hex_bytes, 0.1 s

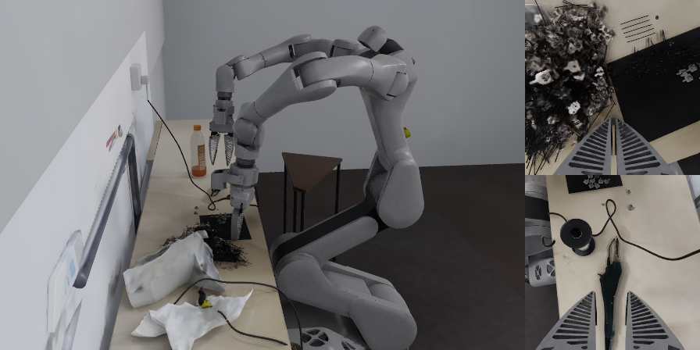R -163 716 2114, -7 97 -22, -100 -5 7, 49. L -84 790 1617, -13 99 3, 22 0 97, 4. Camera 816, 0 34 94, 100 0 0

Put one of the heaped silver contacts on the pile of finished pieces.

8008008008008008009467FB7F7815800800800FFF
